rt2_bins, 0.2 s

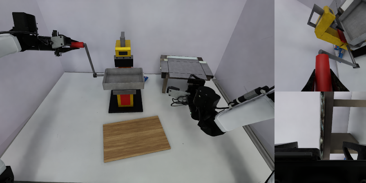R 430 -245 186, 100 -10 -2, -2 -2 -100, 95. L 524 290 329, 50 -83 -25, -49 -3 -87, 25. Camera -85 3 589, 75 0 -66, 1 -100 1

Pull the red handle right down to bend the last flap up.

0 128 128 128 128 128 128 1 128 128 130 128 125 127 85
